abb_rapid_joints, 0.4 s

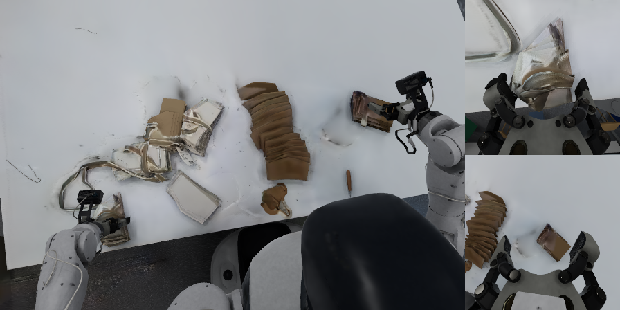R joints -78 -51 112 -124 -38 -5 77, 461 -354 217, 79 20 -57, 26 -97 1, 121. L joints 31 18 -1 -104 3 -11 -36, 251 556 21, 26 -3 -97, -11 -99 0, 120. Camera 199 152 1072, 19 -3 -98, -17 -99 0
T_ROB_R: MoveAbsJ [-78.0,-50.9,111.7,-124.3,-38.0,-4.6,77.2], vmax, fine, tool0;
T_ROB_R: g_MoveTo 120.6;
T_ROB_L: MoveAbsJ [30.8,17.6,-1.5,-103.8,2.6,-10.7,-35.5], vmax, fine, tool0;
T_ROB_L: g_MoveTo 119.9;

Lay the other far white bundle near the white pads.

T_ROB_L: MoveAbsJ [27.9,24.2,-8.9,-108.8,-1.8,-13.3,-45.4], vmax, fine, tool0;
T_ROB_L: g_MoveTo 120.3;
